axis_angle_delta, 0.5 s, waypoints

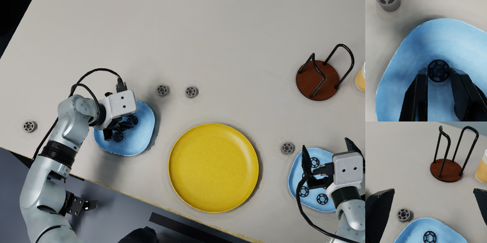R 404 -182 134, 80 50 -34, 55 -83 8, 82. L 321 229 16, 35 -46 -82, -79 -62 2, 23. Camera 89 -7 1017, 27 12 -96, 41 -91 0

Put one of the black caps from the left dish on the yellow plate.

right position: -1.2 -0.2 -2.7; rotation: -0.53 0.82 0.21 13.1; gripper: 5.9
left position: 0.0 -2.3 3.6; rotation: 0.47 -0.18 -0.86 0.8; gripper: 1.6
